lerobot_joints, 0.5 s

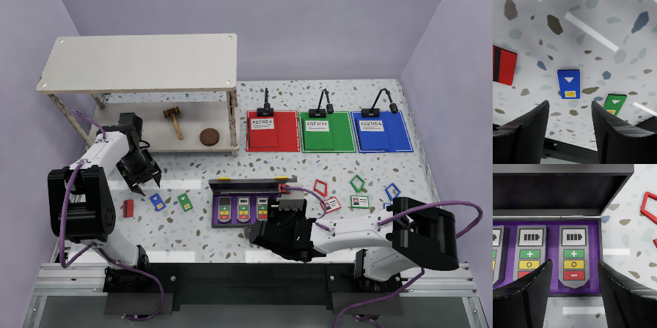R joints 78 81 33 -18 61 63, 185 -94 65, 89 0 -46, 0 -100 0, 49. L joints 3 94 62 -55 -2 -31, 259 309 61, 4 5 -100, 57 -82 -1, 49. Camera -176 -5 964, 49 2 -87, 0 -100 -2
{"right_j1.pos": 77.9, "right_j2.pos": 81.1, "right_j3.pos": 33.1, "right_j4.pos": -18.2, "right_j5.pos": 60.6, "right_j6.pos": 62.8, "right_grip.pos": 56, "left_j1.pos": 3.2, "left_j2.pos": 93.9, "left_j3.pos": 61.8, "left_j4.pos": -55.1, "left_j5.pos": -2.4, "left_j6.pos": -31.2, "left_grip.pos": 57}

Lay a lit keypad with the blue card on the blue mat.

{"right_j1.pos": 77.2, "right_j2.pos": 82.5, "right_j3.pos": 31.8, "right_j4.pos": -14.4, "right_j5.pos": 59.9, "right_j6.pos": 61.4, "right_grip.pos": 58, "left_j1.pos": 3.2, "left_j2.pos": 94.5, "left_j3.pos": 59.1, "left_j4.pos": -51.7, "left_j5.pos": -2.5, "left_j6.pos": -31.5, "left_grip.pos": 57}
